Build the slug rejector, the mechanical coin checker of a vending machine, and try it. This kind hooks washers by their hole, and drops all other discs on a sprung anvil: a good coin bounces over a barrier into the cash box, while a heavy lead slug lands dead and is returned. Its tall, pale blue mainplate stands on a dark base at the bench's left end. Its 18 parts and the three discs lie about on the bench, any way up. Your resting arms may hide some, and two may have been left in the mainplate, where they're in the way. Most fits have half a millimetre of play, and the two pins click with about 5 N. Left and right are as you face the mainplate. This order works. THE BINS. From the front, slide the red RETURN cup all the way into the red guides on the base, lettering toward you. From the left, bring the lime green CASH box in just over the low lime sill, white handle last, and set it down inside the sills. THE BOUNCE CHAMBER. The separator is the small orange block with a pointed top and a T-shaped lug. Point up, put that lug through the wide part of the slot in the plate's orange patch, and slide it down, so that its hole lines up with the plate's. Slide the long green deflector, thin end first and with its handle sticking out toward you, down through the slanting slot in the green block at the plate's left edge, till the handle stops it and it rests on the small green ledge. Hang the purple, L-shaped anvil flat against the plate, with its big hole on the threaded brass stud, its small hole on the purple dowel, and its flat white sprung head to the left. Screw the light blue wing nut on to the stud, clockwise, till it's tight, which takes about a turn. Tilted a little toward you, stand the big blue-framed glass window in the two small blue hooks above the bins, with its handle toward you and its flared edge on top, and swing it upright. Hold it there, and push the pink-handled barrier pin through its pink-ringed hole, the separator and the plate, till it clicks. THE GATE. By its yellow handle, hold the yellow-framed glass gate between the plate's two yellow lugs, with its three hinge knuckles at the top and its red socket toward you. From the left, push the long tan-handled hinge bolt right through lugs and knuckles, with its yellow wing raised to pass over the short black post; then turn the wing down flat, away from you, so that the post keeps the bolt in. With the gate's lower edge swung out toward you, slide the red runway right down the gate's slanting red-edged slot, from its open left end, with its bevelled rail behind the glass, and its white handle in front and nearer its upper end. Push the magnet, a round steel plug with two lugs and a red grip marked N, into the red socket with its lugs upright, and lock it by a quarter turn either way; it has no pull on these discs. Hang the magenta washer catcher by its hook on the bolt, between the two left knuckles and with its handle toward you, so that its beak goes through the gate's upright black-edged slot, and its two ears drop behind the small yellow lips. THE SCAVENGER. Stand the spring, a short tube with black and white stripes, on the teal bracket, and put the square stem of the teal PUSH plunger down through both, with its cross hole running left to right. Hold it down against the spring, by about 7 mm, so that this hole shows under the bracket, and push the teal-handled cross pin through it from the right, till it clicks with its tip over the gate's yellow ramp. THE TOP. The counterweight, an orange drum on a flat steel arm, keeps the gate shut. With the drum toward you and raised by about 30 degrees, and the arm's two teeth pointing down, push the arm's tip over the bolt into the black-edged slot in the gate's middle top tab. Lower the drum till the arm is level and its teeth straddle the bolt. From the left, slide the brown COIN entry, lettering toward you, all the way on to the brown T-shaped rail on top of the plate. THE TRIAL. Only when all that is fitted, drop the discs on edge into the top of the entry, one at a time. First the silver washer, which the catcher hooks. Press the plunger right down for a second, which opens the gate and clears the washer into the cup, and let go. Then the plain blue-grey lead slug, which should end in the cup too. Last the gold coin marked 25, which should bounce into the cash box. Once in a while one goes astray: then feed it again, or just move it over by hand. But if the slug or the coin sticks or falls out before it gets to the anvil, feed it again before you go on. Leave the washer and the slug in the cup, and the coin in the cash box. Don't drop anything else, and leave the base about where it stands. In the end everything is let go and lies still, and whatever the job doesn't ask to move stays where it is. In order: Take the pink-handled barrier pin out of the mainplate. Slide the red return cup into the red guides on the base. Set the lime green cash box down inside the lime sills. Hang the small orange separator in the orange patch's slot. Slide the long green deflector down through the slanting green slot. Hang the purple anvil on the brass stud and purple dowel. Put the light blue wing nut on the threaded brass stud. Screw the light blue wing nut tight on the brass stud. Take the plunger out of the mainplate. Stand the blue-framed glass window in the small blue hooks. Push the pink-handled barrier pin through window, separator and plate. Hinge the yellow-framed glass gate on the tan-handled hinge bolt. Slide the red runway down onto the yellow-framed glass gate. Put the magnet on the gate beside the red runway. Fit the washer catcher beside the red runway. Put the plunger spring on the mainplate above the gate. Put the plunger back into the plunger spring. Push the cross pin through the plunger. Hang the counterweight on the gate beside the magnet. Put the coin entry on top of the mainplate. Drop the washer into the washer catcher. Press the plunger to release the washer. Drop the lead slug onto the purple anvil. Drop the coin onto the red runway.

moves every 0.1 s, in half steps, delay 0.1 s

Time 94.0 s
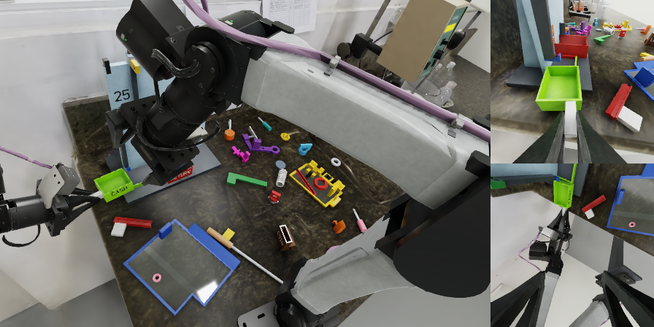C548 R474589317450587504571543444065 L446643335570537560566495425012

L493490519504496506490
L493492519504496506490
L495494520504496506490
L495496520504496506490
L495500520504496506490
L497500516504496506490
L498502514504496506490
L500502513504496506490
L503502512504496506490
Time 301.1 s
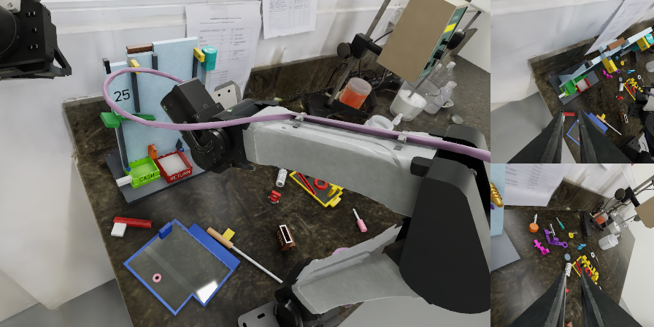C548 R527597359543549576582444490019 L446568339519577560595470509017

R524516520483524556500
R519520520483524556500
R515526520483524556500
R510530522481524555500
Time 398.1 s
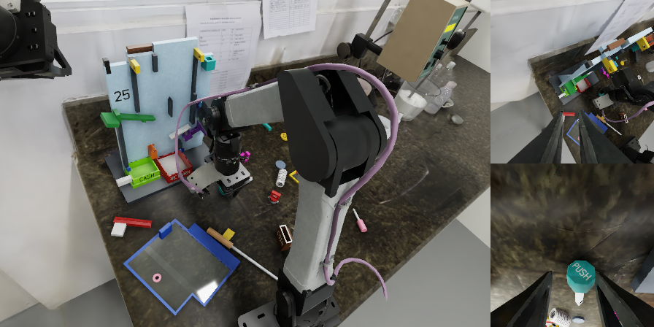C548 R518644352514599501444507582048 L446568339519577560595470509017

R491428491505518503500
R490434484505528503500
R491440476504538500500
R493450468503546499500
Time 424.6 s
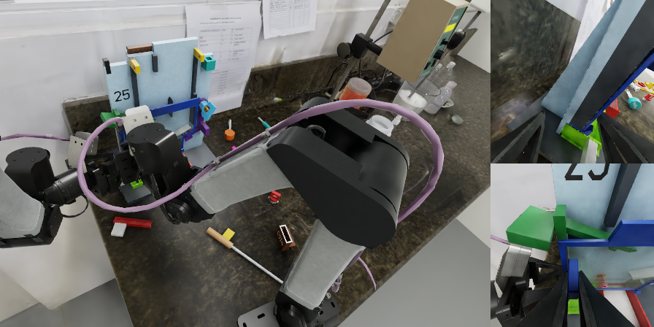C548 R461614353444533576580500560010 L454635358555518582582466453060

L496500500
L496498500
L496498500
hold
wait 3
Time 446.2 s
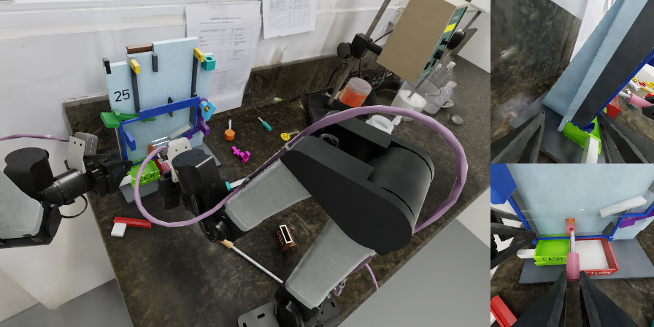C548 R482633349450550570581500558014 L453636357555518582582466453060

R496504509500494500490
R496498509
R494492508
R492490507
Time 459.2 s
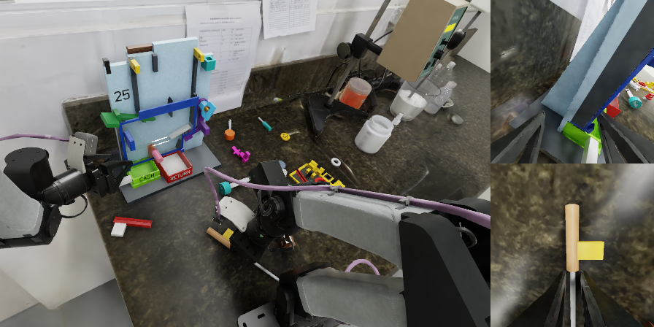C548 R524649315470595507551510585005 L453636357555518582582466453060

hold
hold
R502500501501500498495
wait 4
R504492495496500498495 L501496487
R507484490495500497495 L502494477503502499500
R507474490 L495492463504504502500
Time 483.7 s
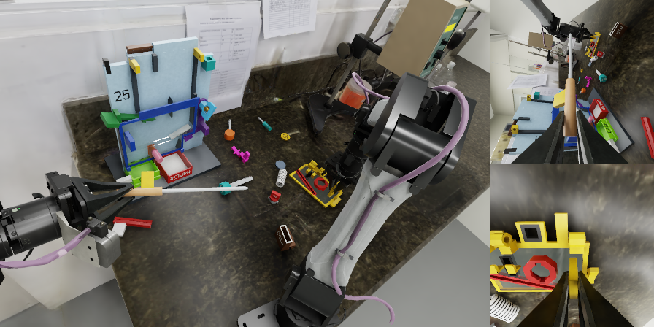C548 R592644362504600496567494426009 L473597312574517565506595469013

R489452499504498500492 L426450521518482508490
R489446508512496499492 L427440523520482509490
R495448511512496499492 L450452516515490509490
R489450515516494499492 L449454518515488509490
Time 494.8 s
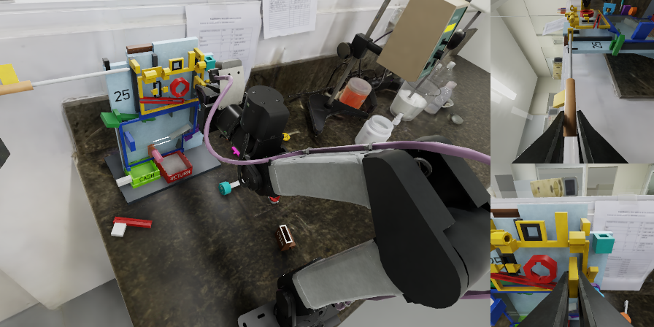C548 R493585372439501580580500561009 L426573330540500592500600500013

hold
hold
R502498501
R502496501
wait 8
R499502497
R495500496
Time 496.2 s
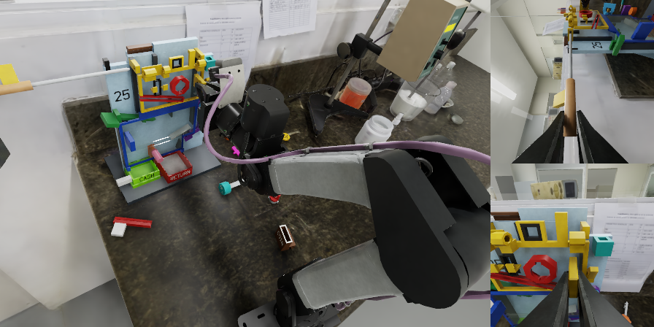C548 R493584372440500580580500560009 L426573330540500592500600500013

R495500496
R494500495
R494502495
R494502495
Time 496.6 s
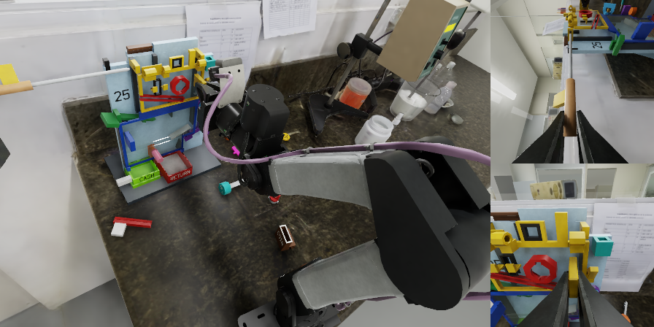C548 R493584372440500580580500560009 L426573330540500592500600500013

R496502498
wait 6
R497500501
R496500503
R496500505
R494498508
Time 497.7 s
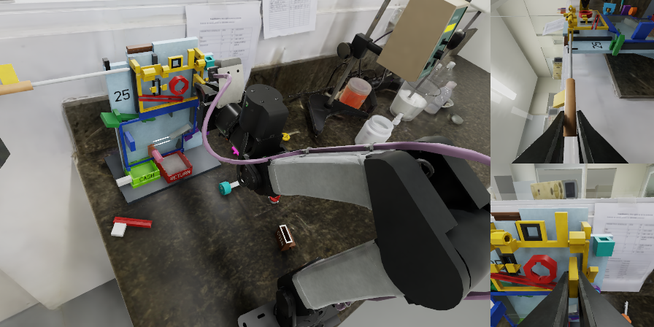C548 R493584372440500580580500560009 L426573330540500592500600500013

R493500510
R492500512
R491498515
R491498515
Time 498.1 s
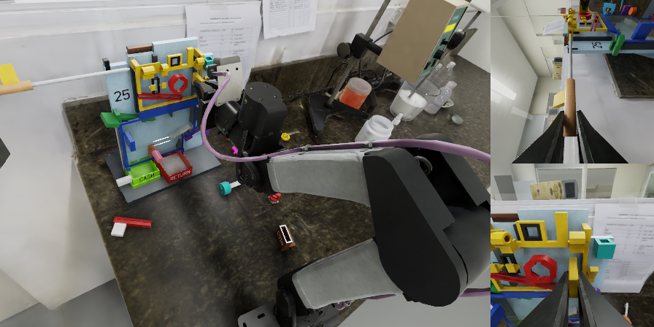C548 R492584373440501580580500560009 L426573330540500592500600500013

R487498518
R487498518
R489500515
R493500510
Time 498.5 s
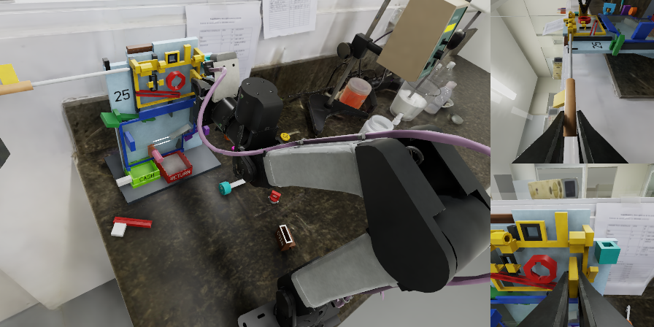C548 R490584375440501580580500560009 L426573330540500592500600500013

R497500505
R497500505
R497500505
R497500505
R498500504
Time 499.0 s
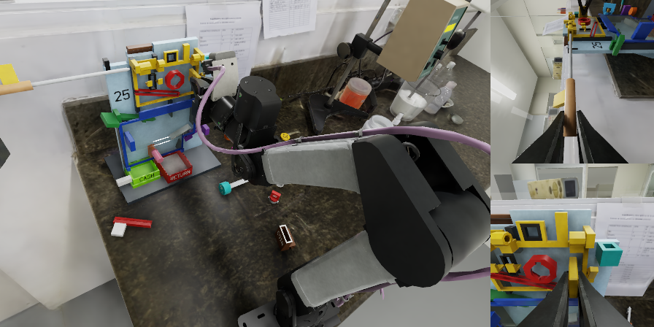C548 R490584375440501580580500560009 L426573330540500592500600500013

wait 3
L505500503
L510498507498500499490
L508498506
L506498505
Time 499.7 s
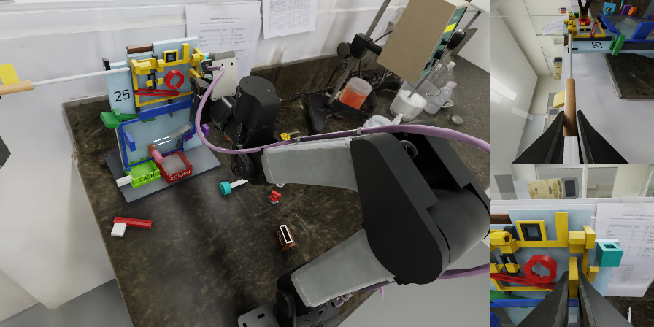C548 R490584376440501580580500560009 L426573331540500592500600500013

L503498504
hold
hold
hold
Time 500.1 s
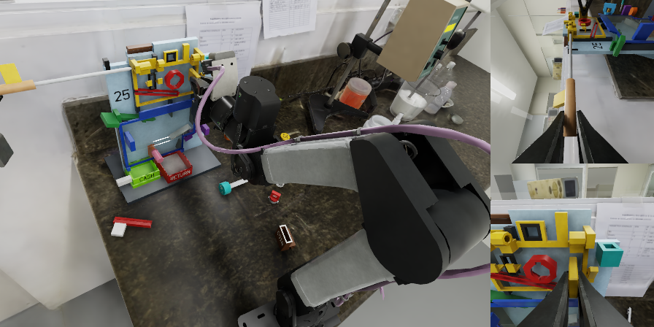C548 R490584376440501580580500560009 L426573331540500592500600500013

hold
hold
hold
hold
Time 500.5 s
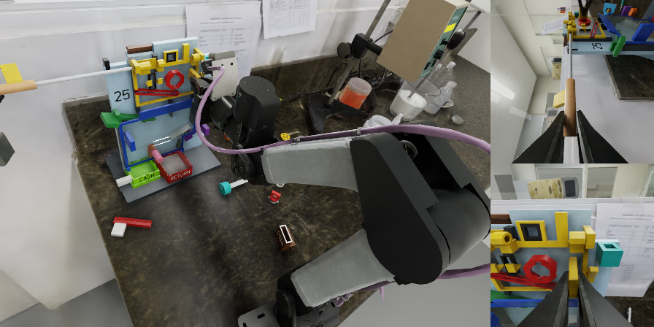C548 R490584376440501580580500560009 L427574331540501592501600499013

hold
L501496498
L506496501
L512496503
L510496502
L504496500
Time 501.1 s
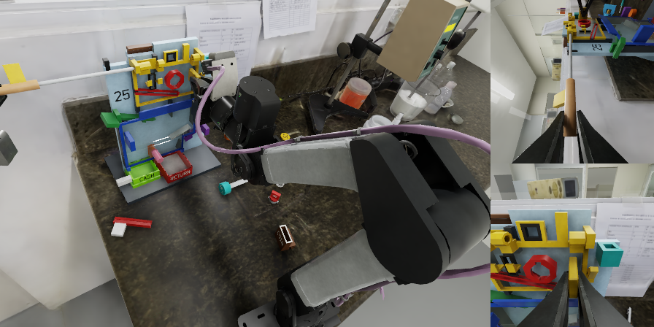C548 R490584376440501580580500560009 L428573332540501592500600499013

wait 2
L504498502
L509498504
L514498509
L512500508
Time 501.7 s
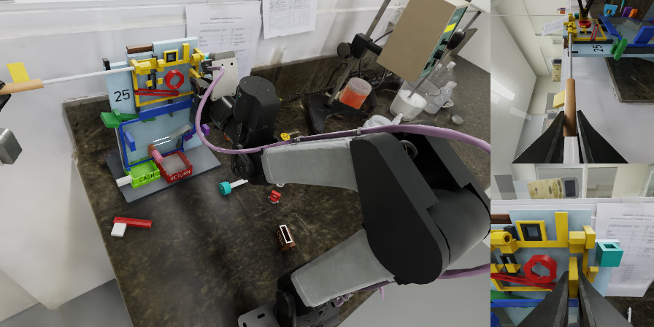C548 R490584376440501580580500560009 L429573332540501592500600499013

L513498506
L513498506
L514498507502502501490
L511498505
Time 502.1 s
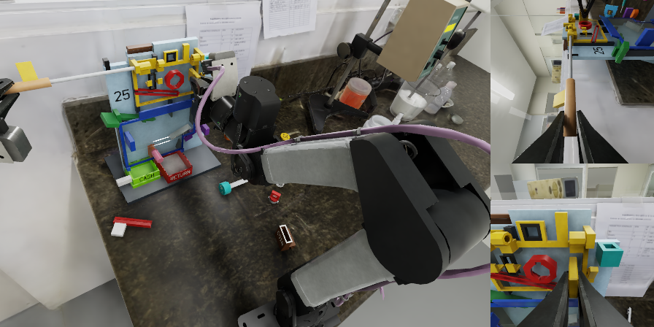C548 R490584376440501580580500560009 L431573334539501592500600499013

L510498507
L514498509
L515498509
L515500509
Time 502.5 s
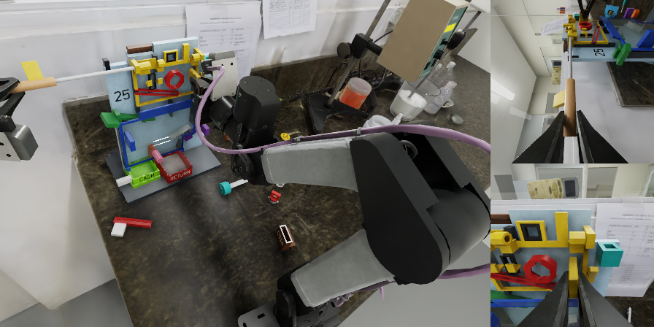C548 R490584376440501580580500560009 L433573335539501592500600499013

L516500512
L515500511
L516500512
L518500513
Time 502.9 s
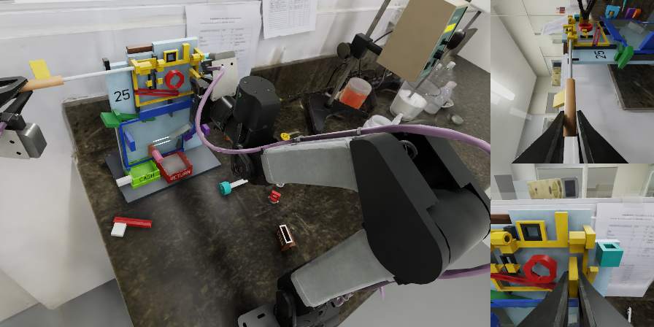C548 R490584376440501580580500560009 L434573336538501592500600499013

L517500515
L517500515
L517500515
L516500512
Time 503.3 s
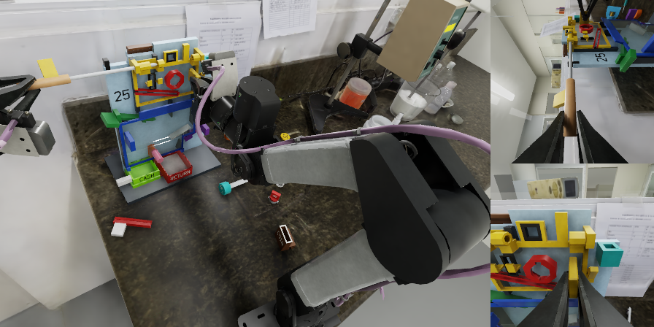C548 R490584376440501580580500560009 L437573337538501592499600499013

L516500512
L518500513
L517500515
L521500516
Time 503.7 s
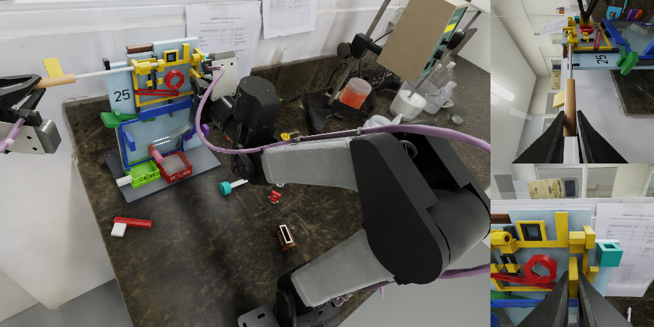C548 R490584376440501580580500560009 L438573338538501592499600499013

L528500520
L530500521
L534500522
L528500520
L525500516
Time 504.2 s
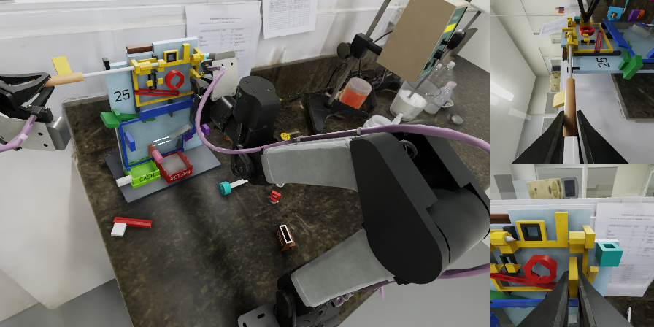C548 R490584376440501580580500560009 L440573340538502593500600498013

L525500516
L525500516
L525500516
L527500517
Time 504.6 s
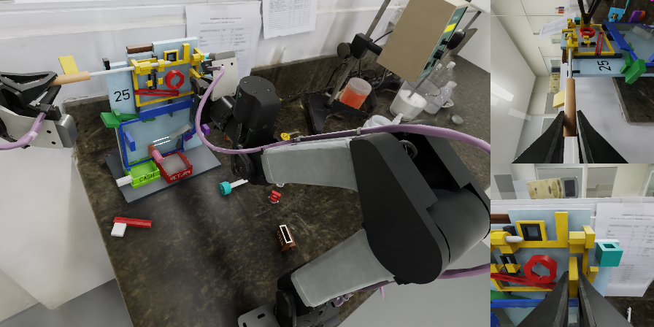C548 R490584376440501580580500560009 L442573342538502593500600498013

L527500517
L525498516503506499490
L527498517503506499490
L529498518
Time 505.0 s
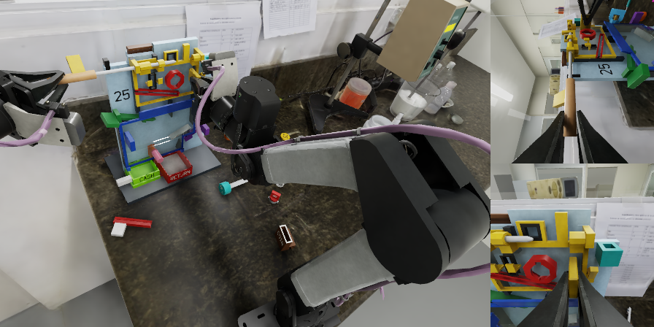C548 R490584376440501580580500560009 L445573344538502593500600498013

L525498516503506499490
L525498516503506499490
L527498517503506499490
L525498516503504499490
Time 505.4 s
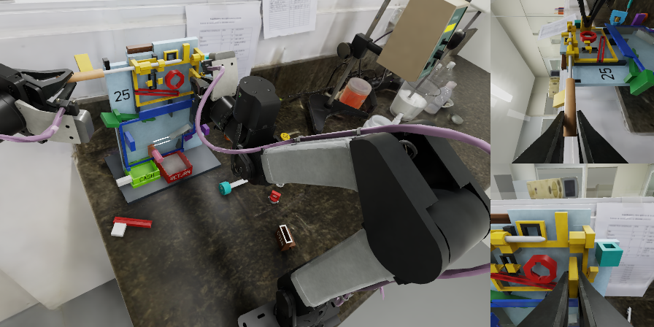C548 R490584376440501580580500560009 L447573345538502593500600498013

L525498516503504499490
L527498517503506499490
L527498517504506500490
L529498518504506500490
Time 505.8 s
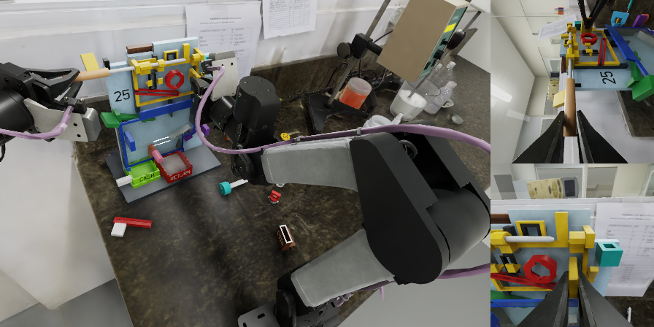C548 R490584376440501580580500560009 L448573347538502593500600497013

L528498515504506500490
L526498515504506500490
L526498515504506500490
L527498517504506500490
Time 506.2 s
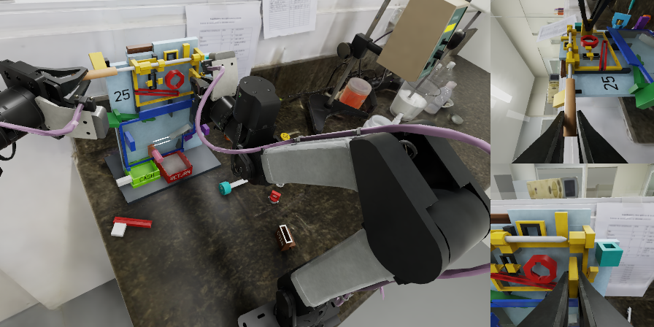C548 R490584376440501580580500560009 L450573348538502593500600497013

L527498517504506500490
L527498517504506500490
L528498515504506500490
L529496518504504500490
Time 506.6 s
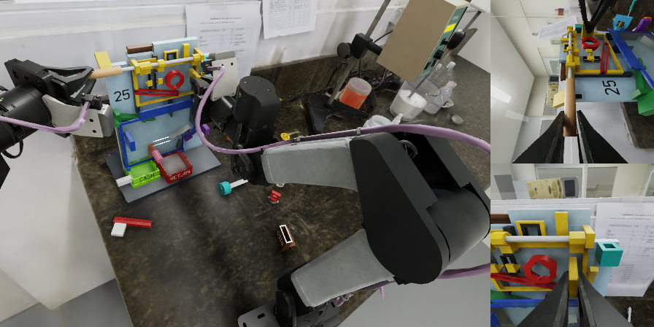C548 R490584376440501580580500560009 L452573350538502592501600497012

L529498518504504500490
L526498515504506502490
L526498515504506502490
L522498510504506502490
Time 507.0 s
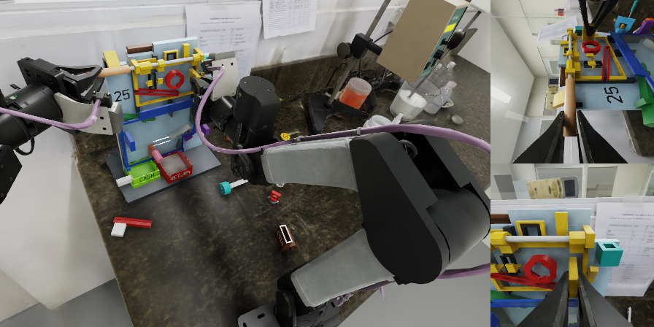C548 R490584376440501580580500560009 L454573351538502593501600497012

L520498509504506502490
L520498509504506502490
L520496509504506502490
L520496509505506503490
L520496509505506503490
L520498509505506503490
L520496509505506503490
L520498509505506503490
L520496509505506503490
L520492505504506500490
L522488501504508497490
L523486498504508497490
L524488500504508497490
L528492502503508499490
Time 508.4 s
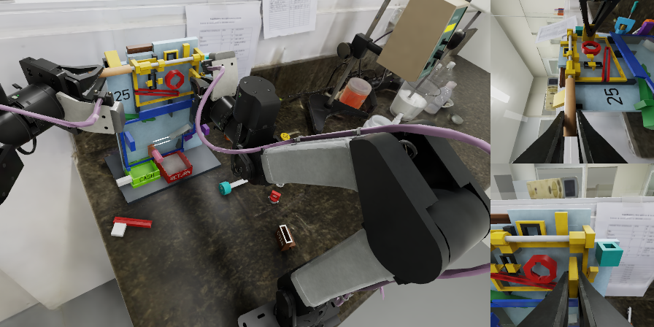C548 R490584376440501580580500560009 L455573352538503593502600496012

L529492505504508500490
L528492506504508500490
L525494507504508502490
L525494507504506502490
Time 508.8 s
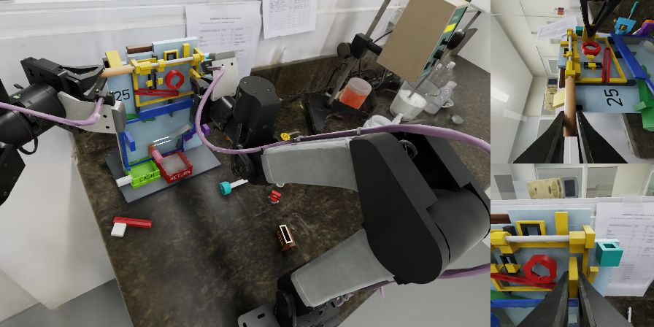C548 R490584376440501580580500560009 L455573352537503593503600495012

L524494505504506502490
L524494505504506502490
L522494504504508502490
L522496504504508502490
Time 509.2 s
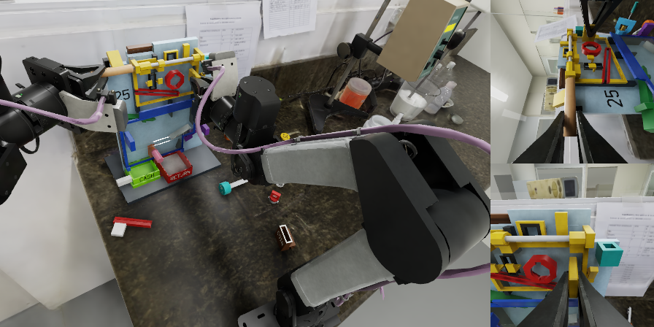C548 R490584376440501580580500560009 L455573352537504593503600495012

L521496503505508503490
L518496500505508503490
L516496499505508503490
L516496499505508503490
L516496499505508503490
L516496499505508503490
L516496499505508503490
L516496499505508503490
L513508500492506494490
L509518500481504489490
L509518500481504489490
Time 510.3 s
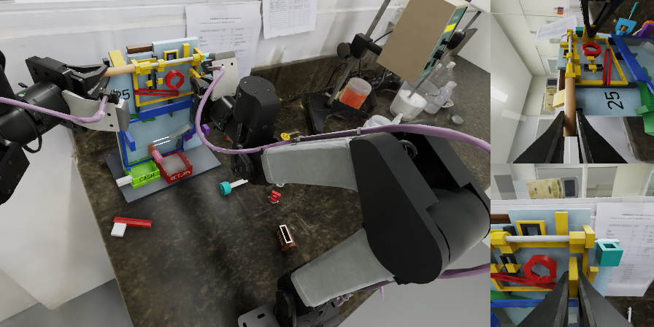C548 R490584376440501580580500560009 L456573353537505593504600493012

L507522499471502482490
L505524498465500477490
L506524496457500473490
L507524494456502471490
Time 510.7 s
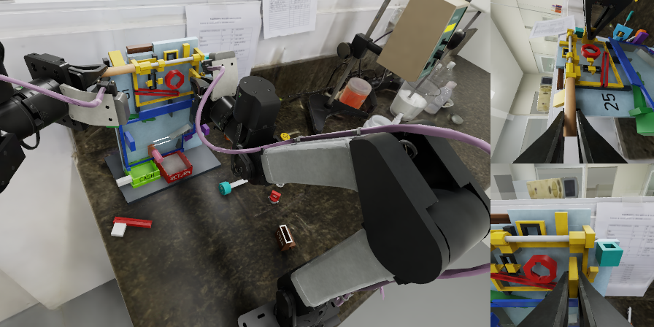C548 R490584376440501580580500560009 L456574353537512592512598482012

L508524493456502471490
L508522493456502471490
L509522491456504471490
L511520492458504472490
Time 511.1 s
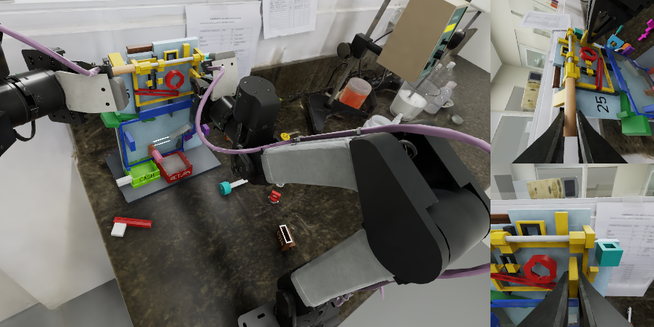C548 R490584376440501580580500560009 L456574353538524589526590465012

L511518492461506471490
L511516492461506471490
L511514492464506472490
L511512492468506474490
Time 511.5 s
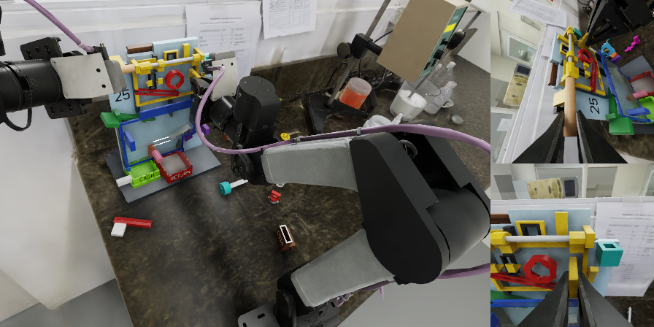C548 R490584376440501580580500560009 L456574352541534585536579451012

L510508493475506477490
L509506495481506480490
L508502497485506484490
L506498501491506487490
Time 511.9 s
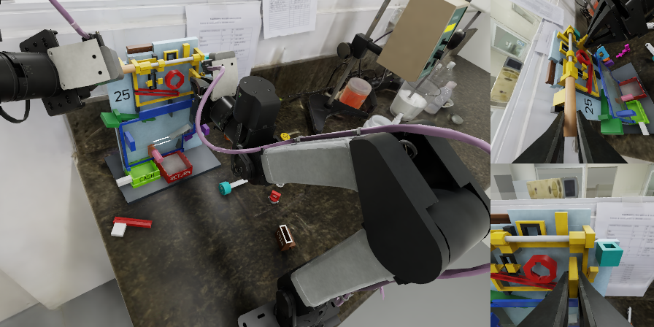C548 R490584376440501580580500560009 L456574352543539581542571444012

L506498501494506489490
L506498501497506492490
L506498501499506493490
L506498501499508493490
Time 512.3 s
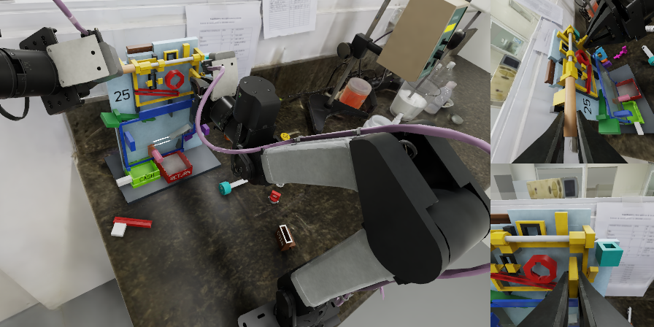C548 R490584376440501580580500560009 L456574352544540580543569442012

L506498501500506491490
L506498501500506491490
L506498501500506491490
L506498501500506491490
R500498500500500500516 L503498499500504496516
R500498500500500500516 L501498498500500500516
R500500500500500500513 L501498498500500500514
R501518498495500497500 L490506498
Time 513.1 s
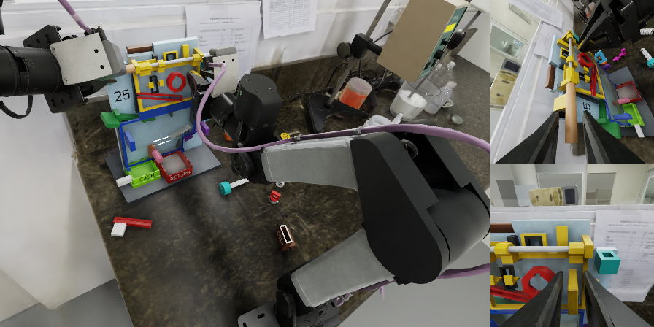C548 R490580376440495580580500560024 L459573352546539580541570442027

R501530498492500494500 L478510499496494498500
R501532498490500493500 L478510499496494498500
R501530498490500493500 L478510499498494499500
R501528498492500494500 L478510499497494501500
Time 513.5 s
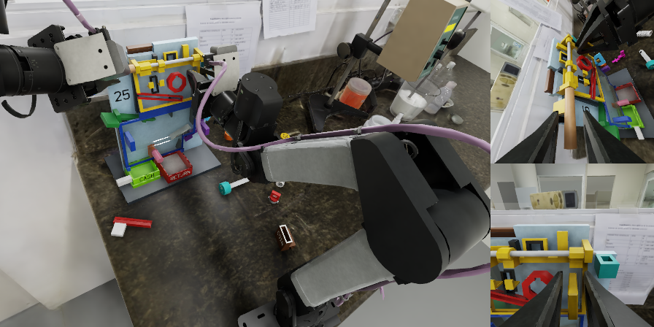C548 R490581376440497580580500560024 L459573352546539580541570442028

R501522498494500495500 L483510499
R501516498 L483510499
R501510498 L486510498
L493510497
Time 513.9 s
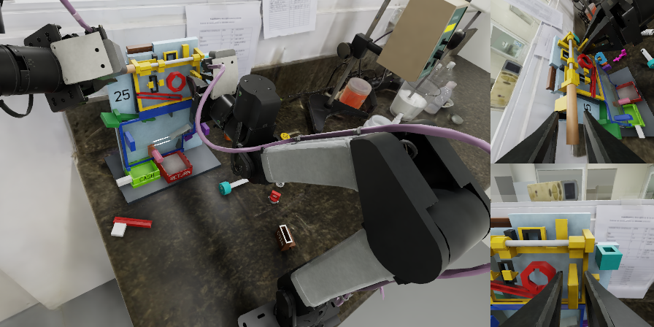C548 R490584376440501580580500560024 L457573353545539580542570442028

L497510496
L500510496
L501506498
hold
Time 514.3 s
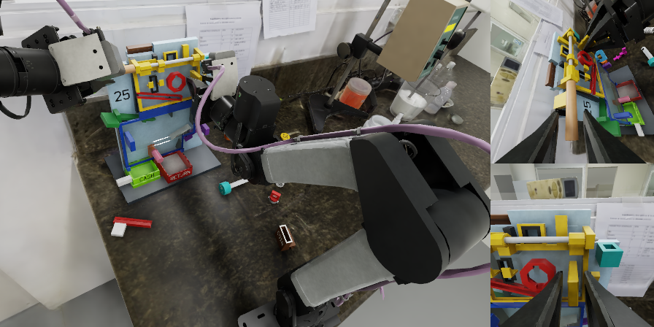C548 R490584376440501580580500560024 L457574352544540580542570442028

hold
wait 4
R508498488
R516500479
R523498469
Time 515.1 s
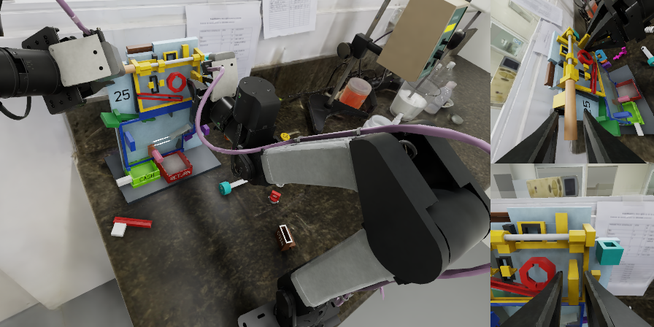C548 R491586374440503580580500560024 L457574352544540580542570442028

R527488466
R530486470501502503500
R531492472497504501500
R528498473494510499500
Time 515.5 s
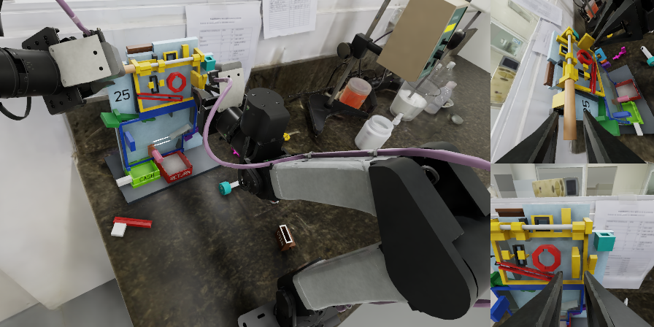C548 R494585369440501580580500560024 L457574352544540580542569442028

R526506472490514498500
R519512474486520496500
R507514470485524495500
R497516468482528496500
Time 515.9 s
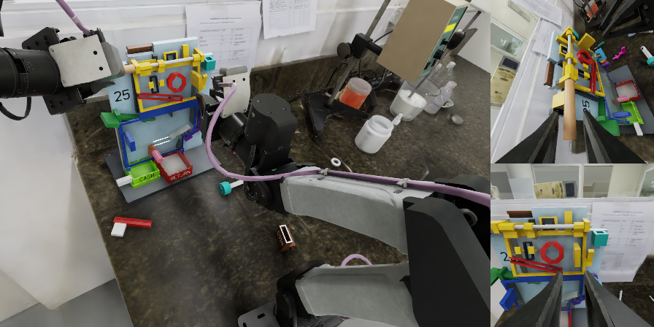C548 R495584363444504583583500556024 L457574352544540580542569442028

R496518465482532496500
R497518463481536498505
R499514464483538499505
R497512463484538501506
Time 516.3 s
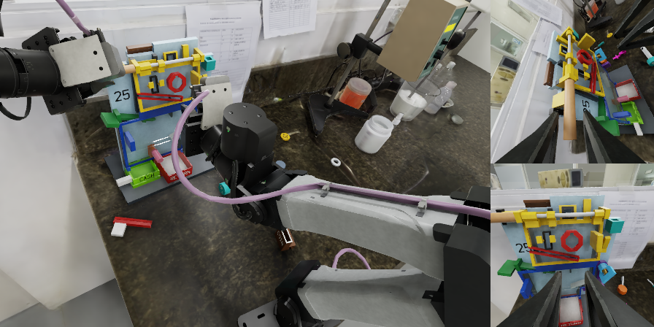C548 R489588353451513586587501549028 L457574352544540580542569442028

R496508465485540504500
R494514462484540506500
R491528458483542503500
R504524478488536503500
